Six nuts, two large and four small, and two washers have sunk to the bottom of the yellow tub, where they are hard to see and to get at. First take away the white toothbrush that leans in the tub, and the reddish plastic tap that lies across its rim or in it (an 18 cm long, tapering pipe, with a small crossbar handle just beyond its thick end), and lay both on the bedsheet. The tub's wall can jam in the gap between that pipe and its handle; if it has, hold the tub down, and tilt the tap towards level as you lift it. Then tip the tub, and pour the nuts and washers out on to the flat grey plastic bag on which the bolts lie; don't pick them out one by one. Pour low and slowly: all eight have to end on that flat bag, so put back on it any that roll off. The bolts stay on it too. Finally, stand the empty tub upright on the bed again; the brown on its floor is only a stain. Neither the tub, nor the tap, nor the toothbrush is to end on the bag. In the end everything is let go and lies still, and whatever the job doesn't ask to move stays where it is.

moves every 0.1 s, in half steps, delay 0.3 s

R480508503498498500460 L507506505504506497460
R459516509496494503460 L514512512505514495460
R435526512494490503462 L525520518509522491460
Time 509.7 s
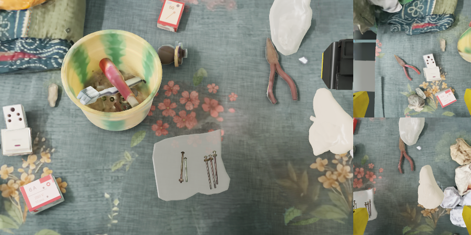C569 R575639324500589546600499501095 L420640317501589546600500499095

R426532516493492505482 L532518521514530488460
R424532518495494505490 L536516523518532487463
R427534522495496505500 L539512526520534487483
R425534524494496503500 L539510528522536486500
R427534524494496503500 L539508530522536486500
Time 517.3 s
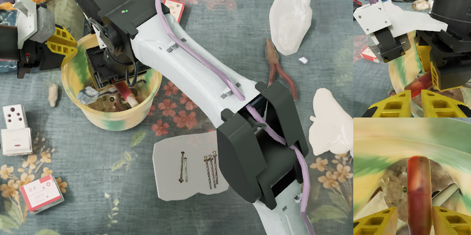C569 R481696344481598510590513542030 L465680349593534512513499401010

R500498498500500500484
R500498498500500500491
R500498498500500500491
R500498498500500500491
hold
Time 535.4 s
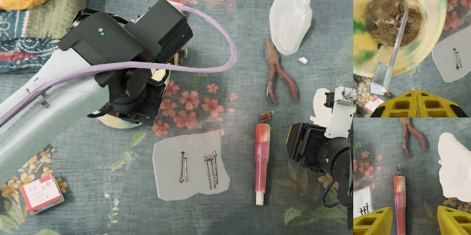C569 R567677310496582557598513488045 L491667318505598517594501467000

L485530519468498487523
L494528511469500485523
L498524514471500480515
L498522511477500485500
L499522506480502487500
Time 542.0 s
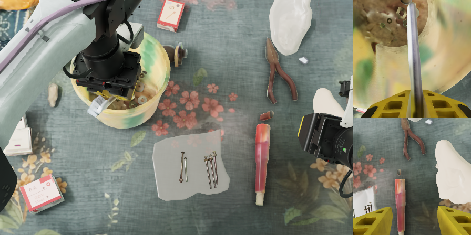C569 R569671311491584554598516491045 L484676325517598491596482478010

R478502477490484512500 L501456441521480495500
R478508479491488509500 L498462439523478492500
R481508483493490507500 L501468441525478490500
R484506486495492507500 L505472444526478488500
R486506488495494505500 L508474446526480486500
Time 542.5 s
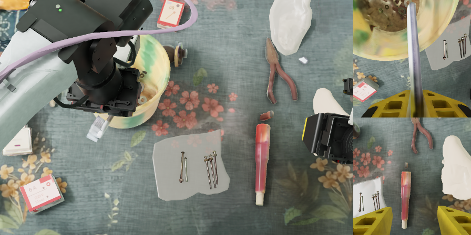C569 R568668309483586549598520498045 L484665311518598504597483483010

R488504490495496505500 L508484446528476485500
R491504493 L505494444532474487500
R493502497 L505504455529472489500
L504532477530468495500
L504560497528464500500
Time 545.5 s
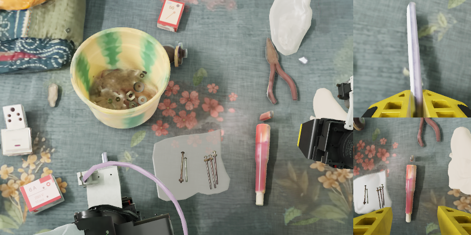C569 R566669307479586546597523500045 L481707285498584554598491518010

L489514508505496505521
L491512506505498505521
L495506505505498503512
L498502502
L500500502
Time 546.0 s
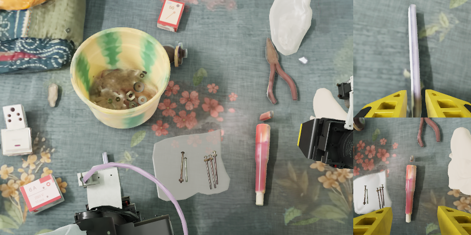C569 R566669308479586546597523500045 L481709286496583555598493518030

hold
hold
hold
hold
hold
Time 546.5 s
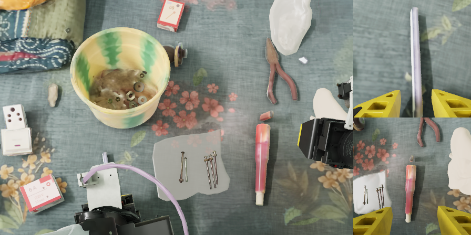C569 R566669308480586546597523500045 L480709286495582556598493519030

L499476494
L500454490
L498420490491496493530
L497394494486490486530
L486406502474482480516
L473432506464478479500
L467456507456478479500
L474460502453482475500
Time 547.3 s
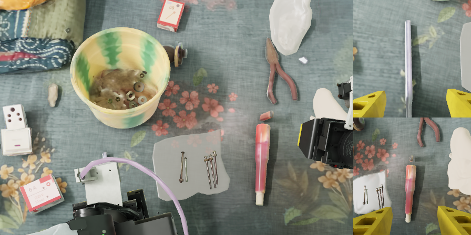C569 R567669308480586546597523500045 L482695287501584554596485522060

L486454500453486469500
L494452499454488467500
L496450499456490465500
L498450498456490463500
L498448498457490460500
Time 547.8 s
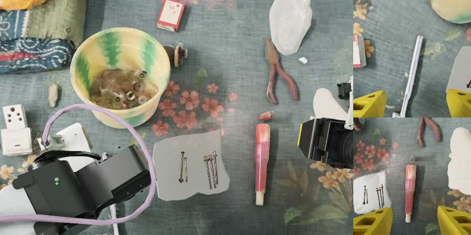C569 R567669308480586546597523500045 L476688292504593536587479544060

L500446500457490460500
L504448497457490460500
L504448497457490458500
L504446497457488458500
L504442499457488456500
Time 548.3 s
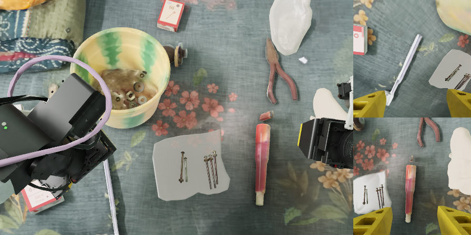C569 R567669308480586546597523500045 L471678298521597514572475565060

L511448508459488456500
L519454515459486456500
L534470533463486457500
L544482546465488459500
L546488547472488462500
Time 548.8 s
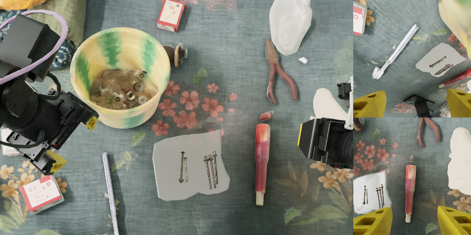C569 R567669308480586546597523500045 L469672303539592496557480580060

L541488544479490467500
L536484537485490470500
L534480533488490474500
L529482530490490475500
L527482528491490479500
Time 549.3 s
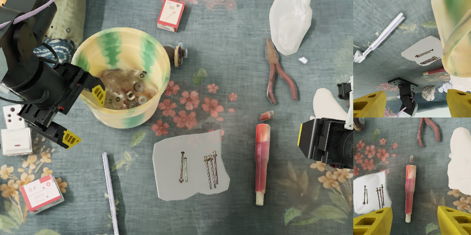C569 R567669308480586546597523500045 L474674313552584484548487587060

L522482525493492481500
L520482525493492481500
L520482523495492483500
L518484523493492483500
L518484521495492483500
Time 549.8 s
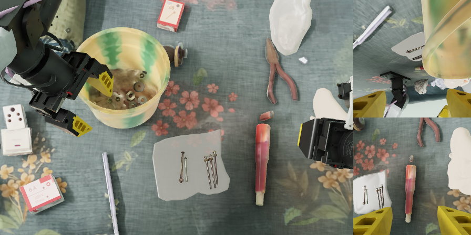C569 R567669308480586546597523500045 L477675317557580481544489589060

L517482516496494485500
L514480510498494486500
L511478508498496486500
L511478508498496486500
L511478508500496486500
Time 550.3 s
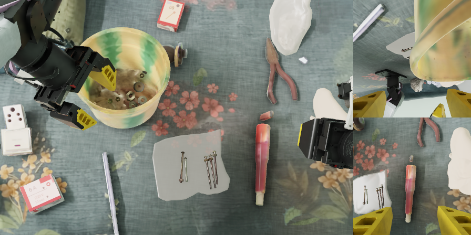C569 R567669308480586546597523500045 L478676320560578480542491590060

L511480506498496488500
L509484503498496490500
L506488501499498492500
L502494500
hold
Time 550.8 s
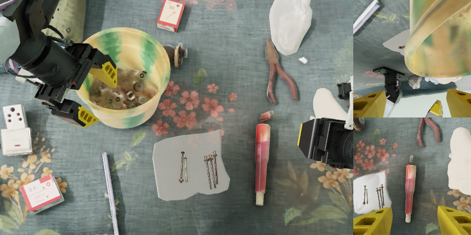C569 R567669308480586546597523500045 L479674321563576481540489591060

hold
hold
hold
L500512498
L500524498
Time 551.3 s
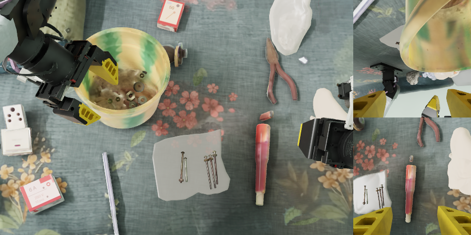C569 R567669308480586546597523500045 L479673321565574482539488591060

L500540498
L497550496
L500550498
L500542502
L501534504
L501530504
L498530502
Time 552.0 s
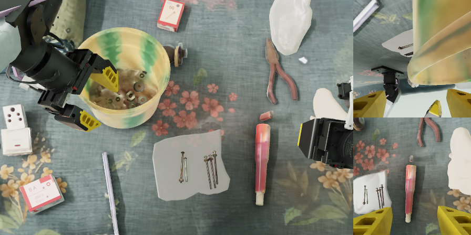C569 R567669308480586546597523500045 L479679320565574480539490591060

L498530500
L498528500
L498526500
L498524500
L498520498500500502460
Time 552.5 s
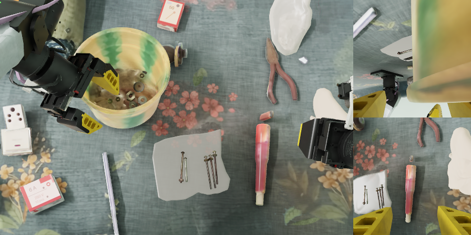C569 R567669308480586546597523500045 L479682320565574481539489591060

L498518498500500502460
L498516498500500502474
L497514496500500502495
L497514496
L497514496
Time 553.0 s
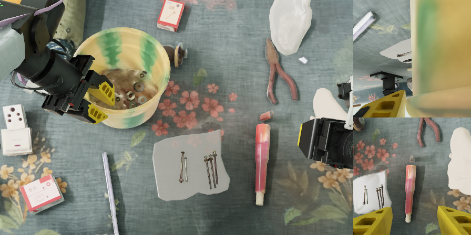C569 R567669308480586546597523500045 L479684321565574482539488591019

L498510498
L498506500
L498504500500500502484
L498502500500500502484
L498502498500500502494
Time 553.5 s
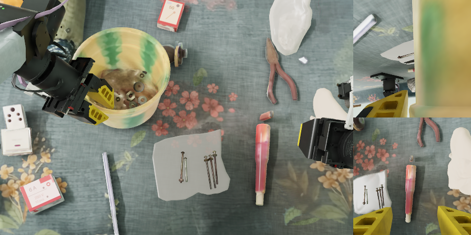C569 R567669308480586546597523500045 L479685320565574482539488591016

L498502498500500502494
L498502498500500502494
hold
hold
hold
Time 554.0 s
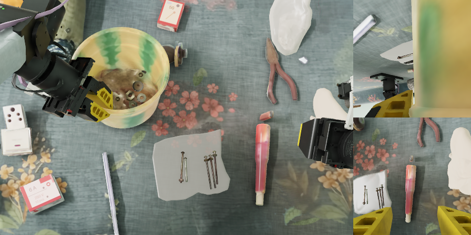C569 R567669308480586546597523500045 L479686320565574482539488591006

hold
L500488500
L500474500
L505456495504508510494
L509440494509516517494
L519436491516524524494
L526442486518530525494
L523456482519532529494
L518464483519534529494
L514474488521534529494
L513484490523534531494
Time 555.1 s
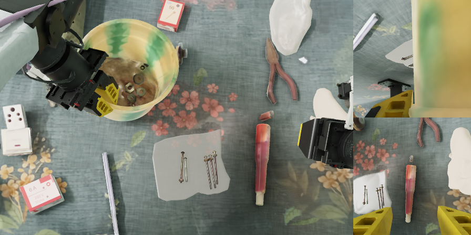C569 R567669308480586546597523500045 L482678319549585482552488584006

L513490490525534530494
L513490494529536528494
L514490498530536526494
L514490502534536525494
L515490506536536523494
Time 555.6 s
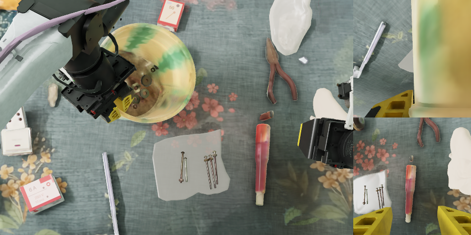C569 R567669308480586546597523500045 L485676316528595485569491572006

L516490510540536520494
L516492514543536517494
L514494514545536515494
L515490516547536513494
L518486521550538510494
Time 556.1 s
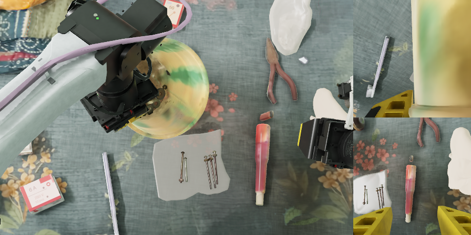C569 R567669308480586546597523500045 L488679314506600498585496552006

L520486525552538508494
L523488529554538508494
L525490532553536504494
L528490536555536501494
L531490540557536499494
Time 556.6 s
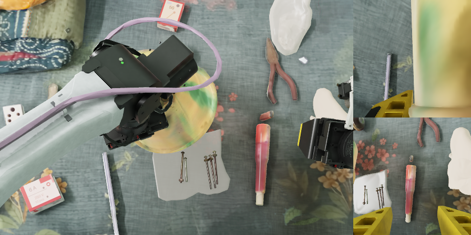C569 R567669308480586546597523500045 L489684312496599516594499533006

L535492539557536499494
L537490541554536497494
L539486540550532494494
L539482540543528493494
L536474535533520491494
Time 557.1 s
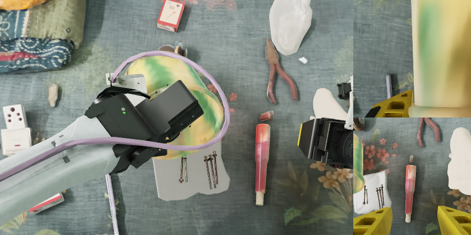C569 R567669308480586546597523500045 L489690312495590543600501509006

L536472533531520491494
L535474529533520491494
L535476527535522490494
L536474525533520491494
L536468525527516490494
